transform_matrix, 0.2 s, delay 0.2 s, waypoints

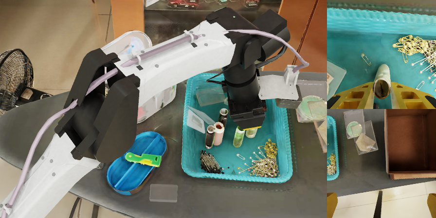R 275 -352 304, 47 1 -88, -1 -100 -1, 94. L 382 -86 59, 4 -31 -95, -99 -16 1, 15. Camera -124 -1 709, 60 12 -79, 18 -98 0
right matrix: 0.880 -0.007 0.475 0.275 -0.012 -1.000 0.006 -0.352 0.475 -0.010 -0.880 0.304; gripper: 0.094
left matrix: 0.160 -0.986 0.039 0.382 -0.936 -0.165 -0.311 -0.086 0.313 0.013 -0.950 0.059; gripper: 0.015

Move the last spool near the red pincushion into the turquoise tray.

right matrix: 0.880 -0.009 0.476 0.275 -0.013 -1.000 0.006 -0.352 0.476 -0.011 -0.880 0.305
left matrix: 0.160 -0.986 0.039 0.380 -0.938 -0.164 -0.304 -0.083 0.306 0.013 -0.952 0.061; gripper: 0.025
